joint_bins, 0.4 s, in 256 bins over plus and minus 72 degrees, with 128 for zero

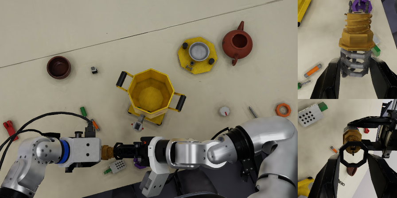R joints -58 -43 73 -43 -39 21 42, 186 83 116, 22 79 -58, 9 57 82, 34. L joints -46 87 -53 -16 -32 3 -65, 200 148 73, -11 -56 -82, -98 20 -1, 33. Camera 139 34 833, 21 -5 -98, -22 -97 0

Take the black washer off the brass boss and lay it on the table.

128 128 128 129 127 128 127 0 128 128 128 128 128 128 128 0
